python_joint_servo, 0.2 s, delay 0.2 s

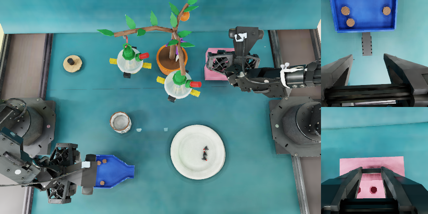R joints -19 1 46 -68 50 125, 233 -212 102, 74 0 -67, -4 -100 -4, 28. L joints -39 -15 49 7 48 -41, -145 254 89, -1 -17 -99, -100 3 0, 47. Camera -138 11 796, 26 0 -97, -1 -100 0
right.servo_j([-0.325, 0.010, 0.809, -1.180, 0.867, 2.173])
right.gripper.move(0.028)
left.servo_j([-0.678, -0.257, 0.852, 0.129, 0.840, -0.724])
left.gripper.move(0.047)

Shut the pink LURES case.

right.servo_j([-0.056, 0.233, 0.898, -1.460, 1.240, 2.693])
right.gripper.move(0.000)
left.gripper.move(0.046)
